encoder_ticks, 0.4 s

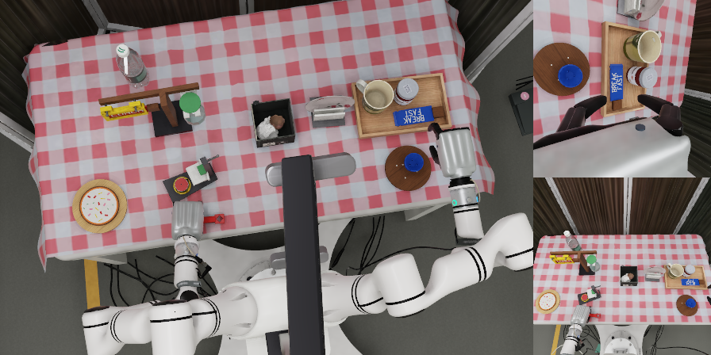R joints 14 -63 -7 -94 -79 95 -5, 344 -417 224, 51 20 -84, 85 3 53, 38, tips 2 70 130, 4 130 137, -8 89 82, -26 88 79, -46 93 78. L joints -2 -105 -6 -103 63 67 71, 252 188 9, -1 -17 -99, 100 -9 0, 16, tips -3 75 130, -1 115 136, 9 85 83, 27 86 78, 45 93 75. Camera 37 37 1814, 17 -2 -99, -14 -99 0
2206,1327,1966,977,1144,3123,1991,38,2,70,130,4,130,137,-8,89,82,-26,88,79,-46,93,78,2024,850,1983,878,2765,2805,2854,16,-3,75,130,-1,115,136,9,85,83,27,86,78,45,93,75

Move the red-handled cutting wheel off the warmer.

2206,1327,1966,977,1144,3123,1991,44,2,70,130,4,130,137,-8,89,82,-26,88,79,-46,93,78,1940,944,2007,863,2839,2695,2782,0,-3,75,130,-1,115,136,9,85,83,27,86,78,45,93,75
